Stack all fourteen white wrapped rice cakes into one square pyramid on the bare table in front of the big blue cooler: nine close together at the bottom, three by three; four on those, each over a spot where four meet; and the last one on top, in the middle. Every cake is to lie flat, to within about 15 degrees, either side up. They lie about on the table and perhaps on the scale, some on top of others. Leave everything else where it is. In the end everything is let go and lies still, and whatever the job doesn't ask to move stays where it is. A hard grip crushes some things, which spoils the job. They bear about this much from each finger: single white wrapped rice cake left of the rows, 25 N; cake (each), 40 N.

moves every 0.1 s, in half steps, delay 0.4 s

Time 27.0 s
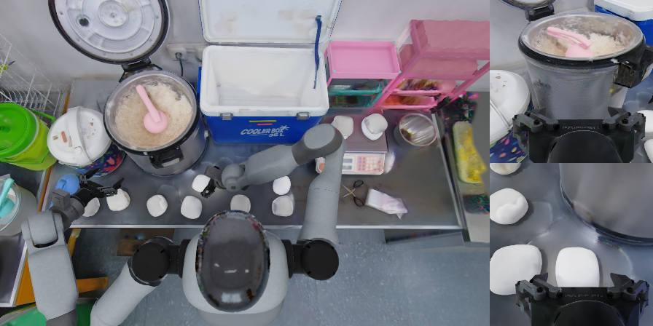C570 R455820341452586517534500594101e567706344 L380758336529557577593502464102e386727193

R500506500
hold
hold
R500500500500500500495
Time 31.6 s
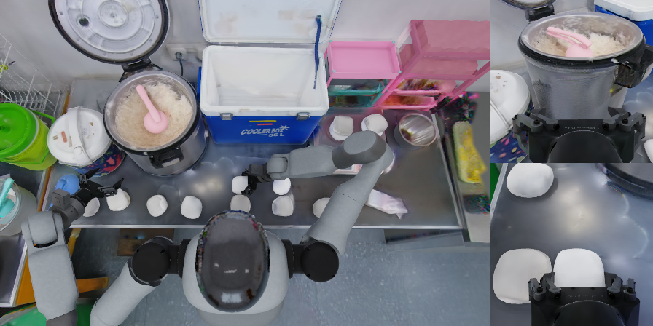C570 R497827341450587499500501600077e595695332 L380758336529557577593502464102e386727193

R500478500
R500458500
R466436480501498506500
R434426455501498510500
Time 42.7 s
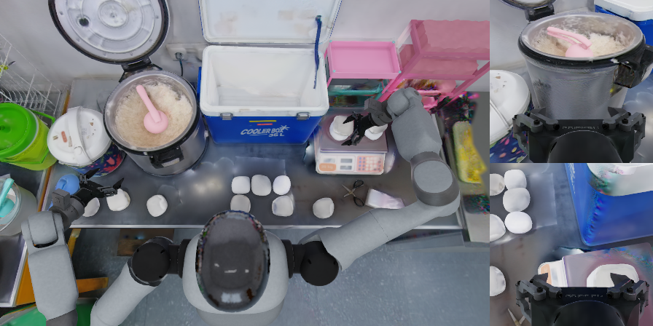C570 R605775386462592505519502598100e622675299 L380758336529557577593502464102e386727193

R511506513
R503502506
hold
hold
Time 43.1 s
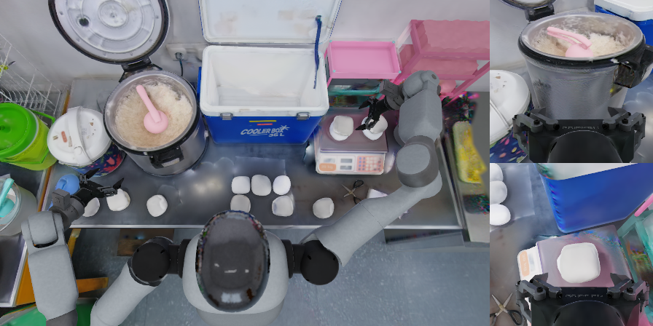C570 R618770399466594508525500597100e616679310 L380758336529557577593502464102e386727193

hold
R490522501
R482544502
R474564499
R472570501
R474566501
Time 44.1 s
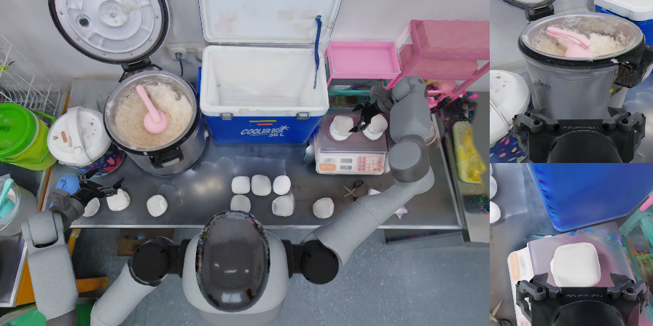C570 R614782401467594509526500597100e614684314 L380758336529557577593502464102e386727193

R496506500
hold
hold
R500500500500500500495
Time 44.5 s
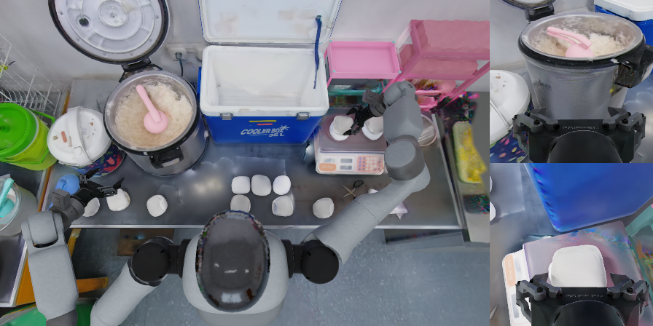C570 R612790402467594508526501597100e614687316 L380758336529557577593502464102e386727193

R500500500500500500495
R500500500500500500492
R500500500500500500492
R500500500500500500492
R500500500500500500492
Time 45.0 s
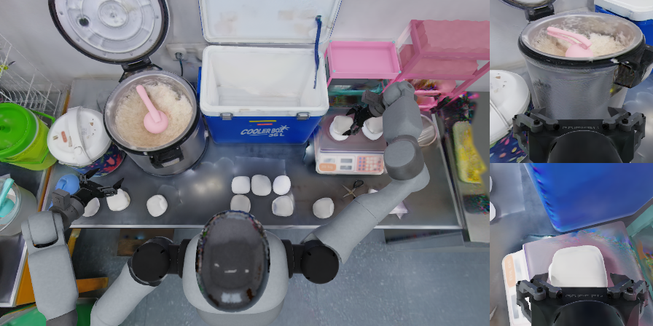C570 R611790402467594508525501597099e614687316 L380758336529557577593502464102e386727193

R500500500500500500492
R500500500500500500492
R500500500500500500492
R500500500500500500492
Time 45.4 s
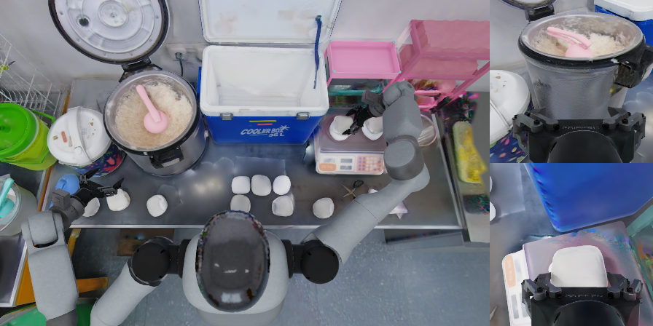C570 R611790402467594508525501597089e614687316 L380758336529557577593502464102e386727193

R500500500500500500492
R500502500500500500492
R500502500500500500495
R500502500500500500506
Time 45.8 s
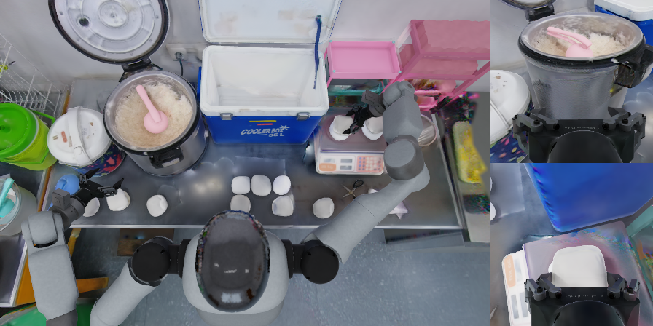C570 R611790402467594508525501597084e614687316 L380758336529557577593502464102e386727193

R500482500
R500464500
R485452470
R470454441
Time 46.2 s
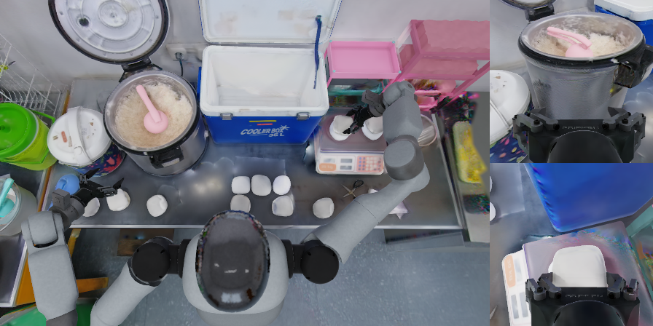C570 R611790402467594508525501597083e614686315 L380758336529557577593502464102e386727193

R443484412500498504500
R425512404499498506500
R410532400497496506500
R401536408
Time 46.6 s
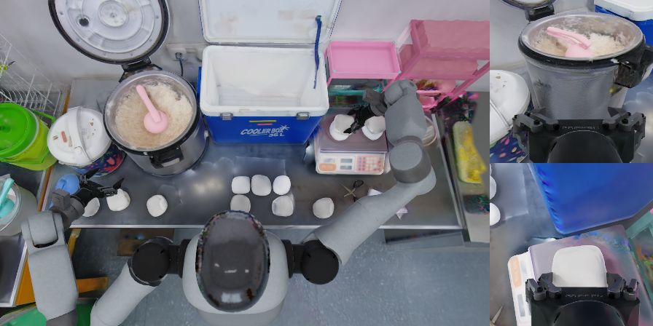C570 R610784398468594508526500597083e616682311 L380758336529557577593502464102e386727193

R389540420
R387544428
R381548440498494502500e510520497
R380550450498492502500e502526516
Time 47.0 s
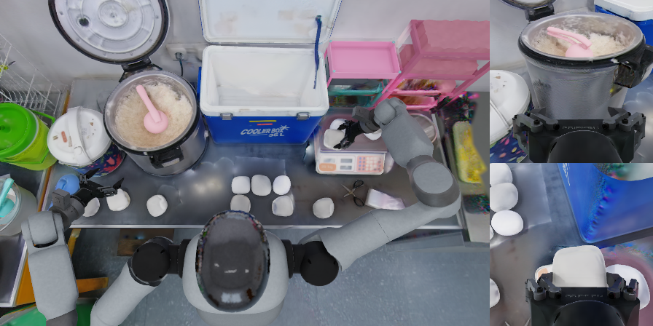C570 R596787381466594508526501597083e624676296 L380758336529557577593502464102e386727193

R377556465500492502500
R378560472500492500500
R391560481500490500500
R407558489498490500500
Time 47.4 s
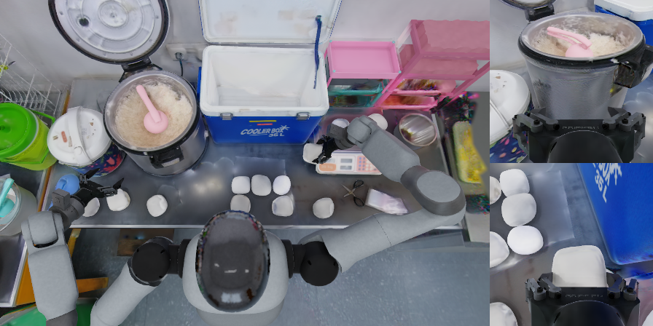C570 R571798368466594508524501597083e625678294 L380758336529557577593502464102e386727193

R442546496498492498500
R468532501
R491514505
R498502504
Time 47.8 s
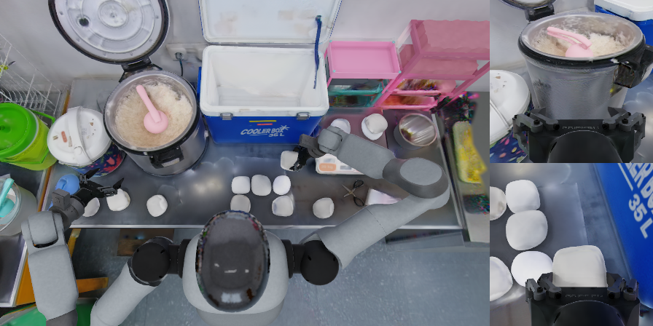C570 R549811364466594506519501598083e620681305 L380758336529557577593502464102e386727193

R499496506
R500496504
R500498504
hold
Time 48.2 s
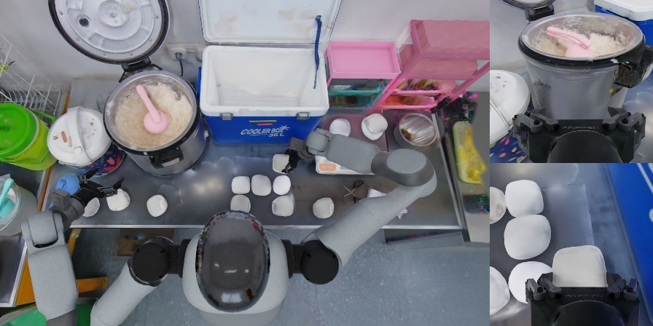C570 R545815364466594505517501599083e616684311 L380758336529557577593502464102e386727193

hold
hold
hold
R500522500
R502544500
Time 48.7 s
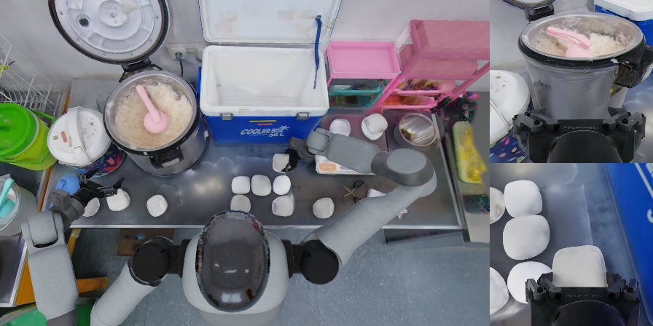C570 R545815364466594505517501599083e616685312 L380758336529557577593502464102e386727193

R504556496
R502554498
R502538498
R502526498
R502512502
R500504500
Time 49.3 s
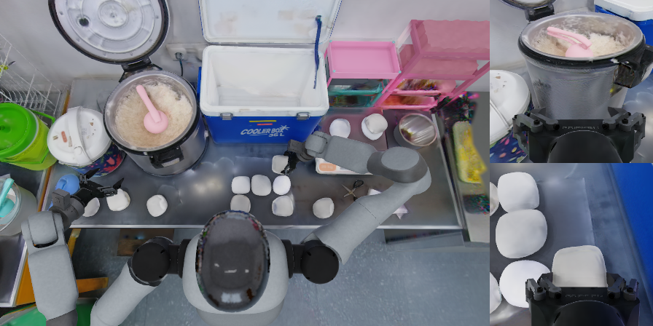C570 R545824365466594505517501599083e615688315 L380758336529557577593502464102e386727193

hold
hold
R500502500502500500514
R500502500502500500507
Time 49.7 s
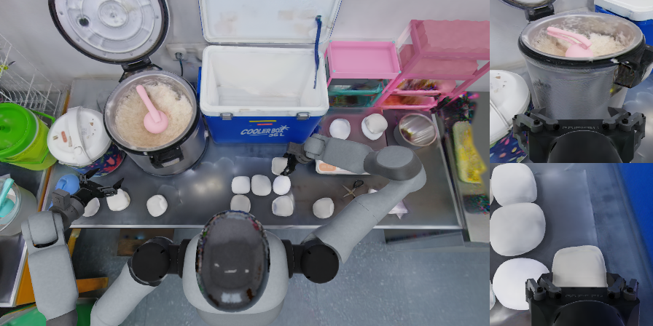C570 R545827364466594505517501599083e614690316 L380758336529557577593502464102e386727193

R500480496
R502460498
R536432498500506502500
R573416493499510506500
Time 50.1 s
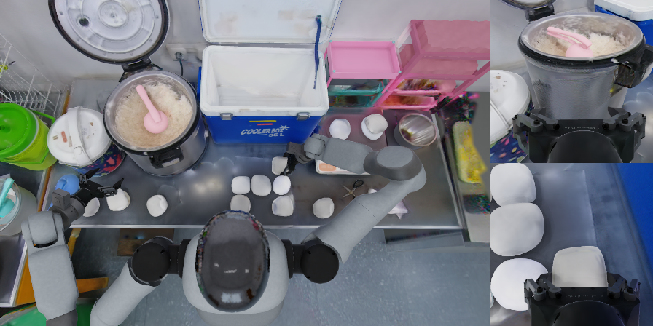C570 R545827365466594506517500599091e615689315 L380758336529557577593502464102e386727193

R606418507501514506500
R615424518501514506500
R621430534502512504500
R624432547502510502500e530508443
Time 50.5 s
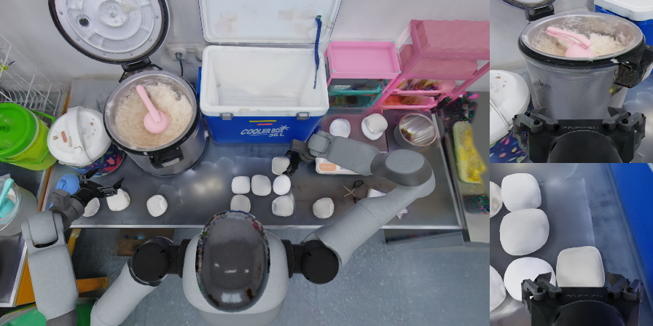C570 R549817363465593505519502598091e618686309 L380758336529557577593502464102e386727193

R623436559502508500500e517510470
R618436568502508502500
R617440576
R616442582502502496500
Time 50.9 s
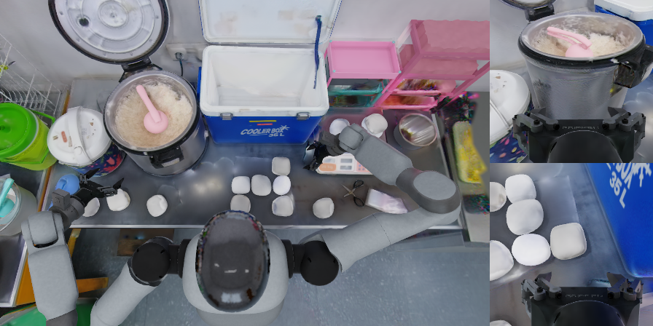C570 R572802366462592506525504597091e627682293 L380758336529557577593502464102e386727193

R614450584503500492500
R610454588503502492500
R594468580503502492500
R581480575503500490500
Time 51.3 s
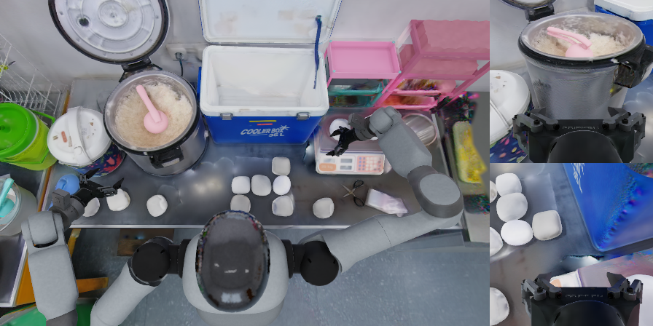C570 R597787380460592507527504596091e627682294 L380758336529557577593502464102e386727193

R551496551501500492500
R531508533
R515510514
R508506505
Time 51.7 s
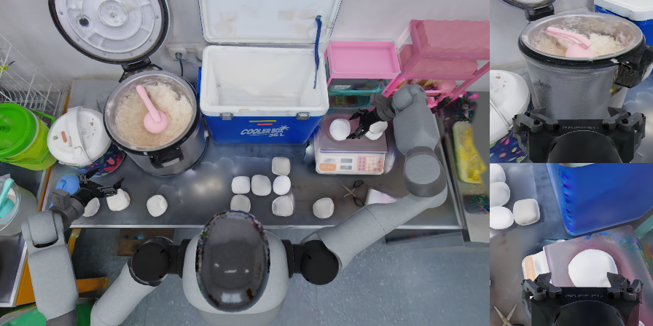C570 R613780394464593508526502597091e621683305 L380758336529557577593502464102e386727193

hold
hold
hold
hold
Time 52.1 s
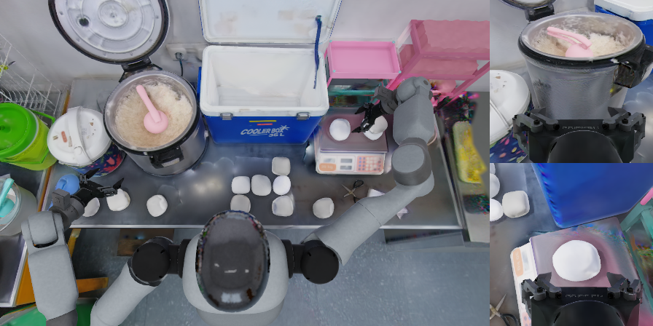C570 R618780400466594508526501596091e617687312 L380758336529557577593502464102e386727193

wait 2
R498500498502506500511
R498502496502512502511
R497504490501524506508
R493506487503534508500
R490506483505544511500
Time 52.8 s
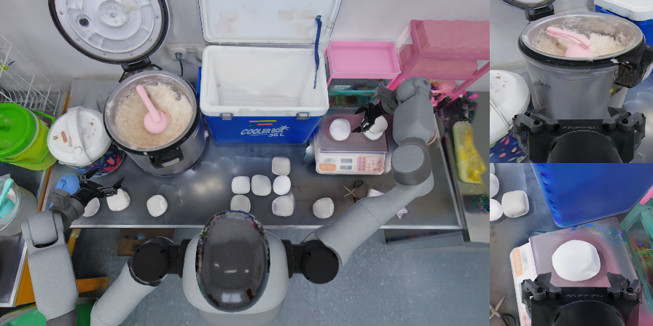C570 R618781400467594509527501596091e617686312 L380758336529557577593502464102e386727193

R486506480505550513500
R480510478507554513500
R478510480509556511500
R474512477509554511500
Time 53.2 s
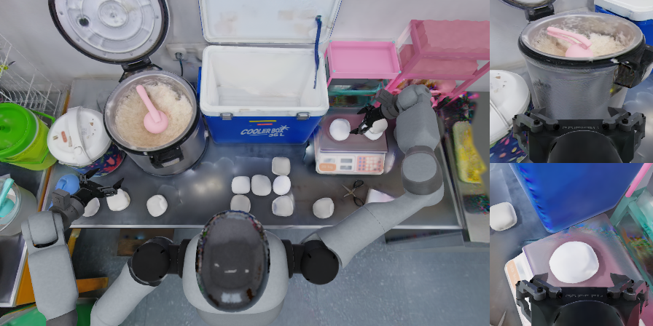C570 R618782400466592521551499586100e624685301 L380758336529557577593502464102e386727193

R474510481511554511500
R474510483511548509500
R474510483511544507500
R475510489510534505500e510518461
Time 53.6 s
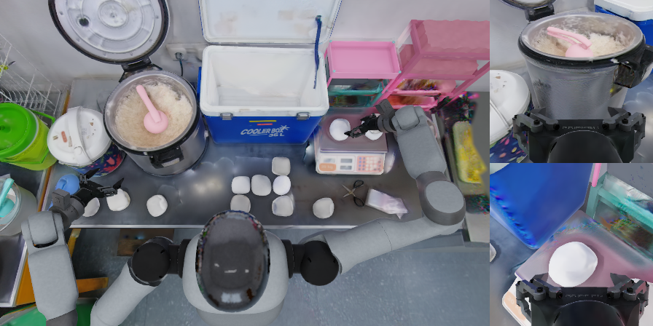C570 R617784398472588538580499561100e632687285 L380758336529557577593502464102e386727193

R477514492508526505500e502502482
R485532513504514500500
R485554529500504500500
R495560532
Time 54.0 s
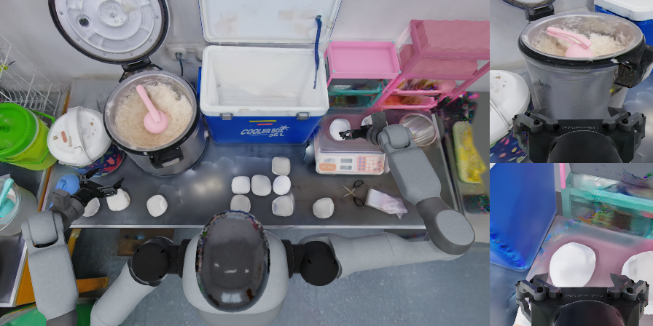C570 R615786396486583554597500525100e637695272 L380758336529557577593502464102e386727193

R499554528
R498538520
R499526512e486486535
R501512506e490486519
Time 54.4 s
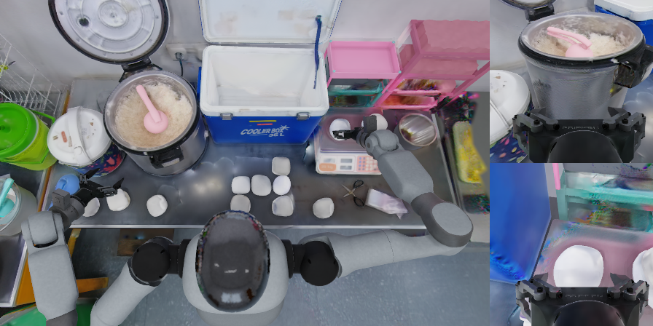C570 R612794401489582557598501518100e636693277 L380758336529557577593502464102e386727193

R502504500
hold
hold
hold
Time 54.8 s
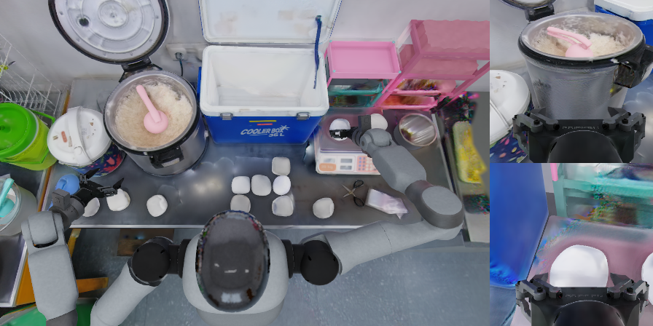C570 R611800404489582556598500518100e633691285 L380758336529557577593502464102e386727193

R500498500500500500480
R500500500500500500480
R500500500500500500484
R500500500500500500493
R500480500500500500493
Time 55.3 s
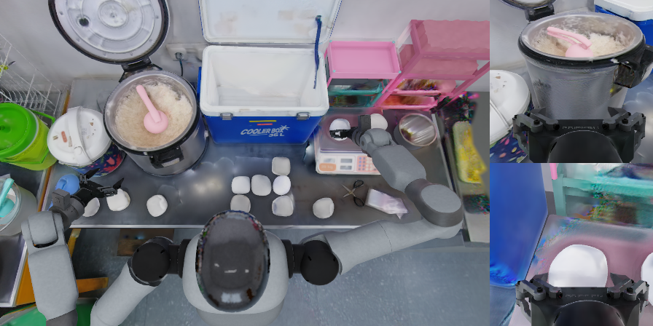C570 R612800404489582556598500518098e633690286 L380758336529557577593502464102e386727193

R500460500500500500493
R483448466e514488445
R465448426500496500490e524504406
R429474402498494502504
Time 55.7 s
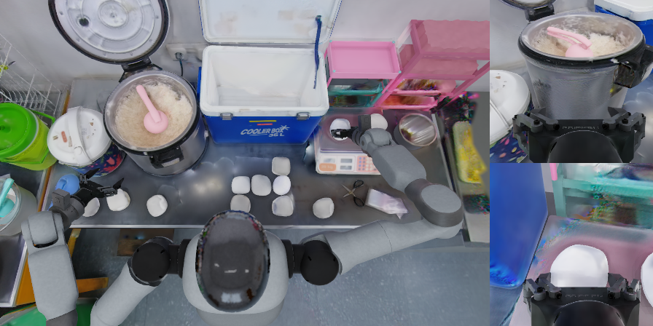C570 R612800404489582556598500518087e633690284 L380758336529557577593502464102e386727193

R407490406
R382508414502496504500
R373512429504496504500e505522474
R367514442e493462527
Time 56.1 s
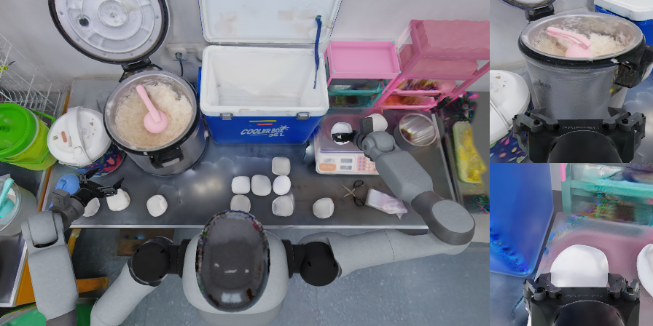C570 R607791391491583555598499519087e636692272 L380758336529557577593502464102e386727193

R367520448500498502500
R366528458
R363534464500498500500
R362538472
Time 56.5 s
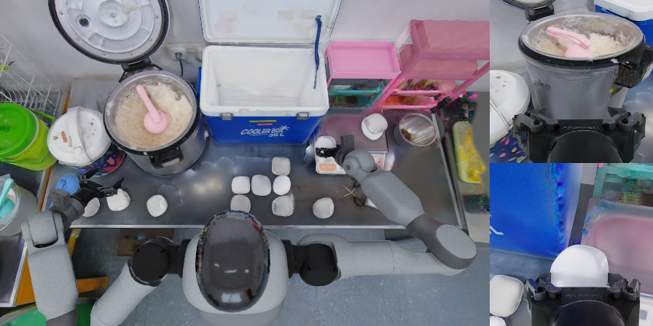C570 R584794377489582556598500518087e637696267 L380758336529557577593502464102e386727193

R360542476498498502500
R363544486
R362546490
R378546496
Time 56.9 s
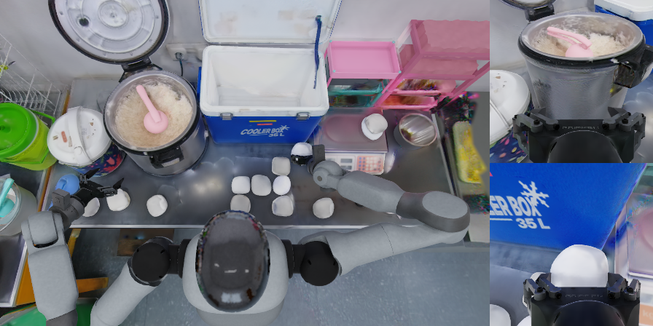C570 R562799371490581558599500516087e631686286 L380758336529557577593502464102e386727193

R394546499e418558594
R432536501e446548559
R458526500500498500500
R483512504
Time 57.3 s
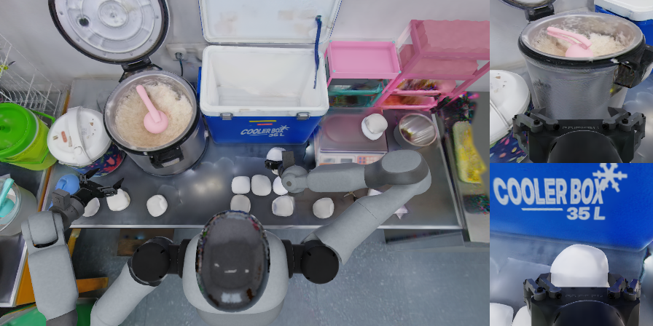C570 R535807369490582557599501516087e614688315 L380758336529557577593502464102e386727193

R492502503
R500498504
R498498504
R498498504
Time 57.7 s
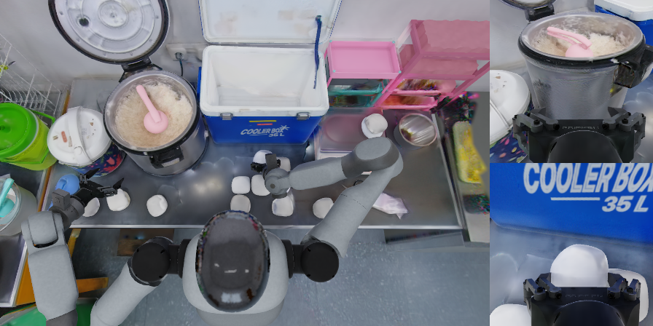C570 R522814368489582556598500518087e603696328 L380758336529557577593502464102e386727193

R498498504
hold
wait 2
R500522502
R500544502
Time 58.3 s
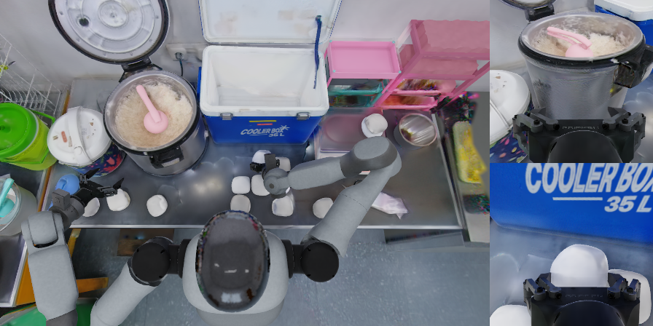C570 R522814369489582557598501518087e602697328 L380758336529557577593502464102e386727193

R502556498
R502556498
R502540498
R504526498
R502510500
R502504500e491494505
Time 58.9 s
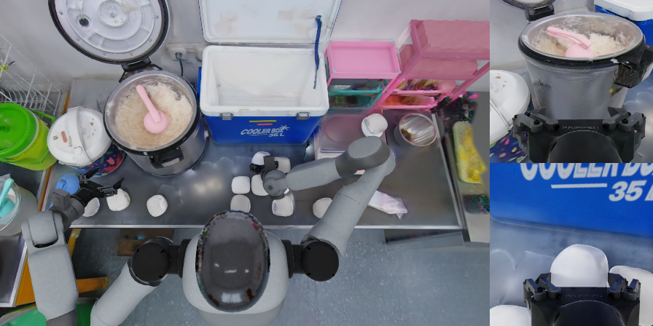C570 R522822369489581557598501518087e600701330 L380758336529557577593502464102e386727193

Re491492505
hold
R502500500500500500514
R500500500500500500507
